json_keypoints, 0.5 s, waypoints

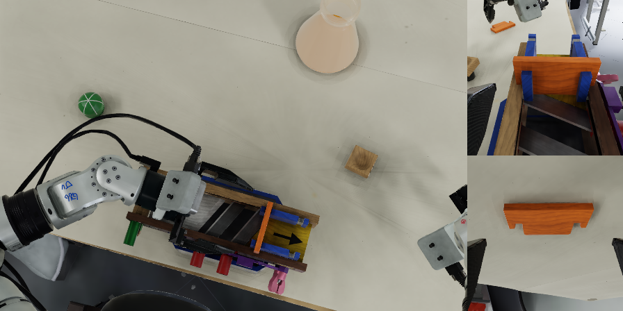R 314 -380 43, 34 -36 -87, 75 67 2, 83. L 220 -21 133, -9 -96 -25, -100 9 0, 81. Camera 102 -44 918, 25 6 -97, 22 -98 0
{"right": {"points": [273.2, -337.4, 147.4, 275.7, -414.3, 42.0, 352.5, -345.9, 44.0]}, "left": {"points": [231.4, 95.1, 162.8, 170.0, -15.8, 133.2, 270.9, -25.3, 133.0]}}

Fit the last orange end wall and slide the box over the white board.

{"right": {"points": [284.0, -346.3, 126.7, 285.1, -423.0, 20.9, 362.1, -354.1, 22.2]}, "left": {"points": [231.4, 95.2, 162.9, 169.5, -15.8, 133.3, 271.4, -25.3, 133.0]}}
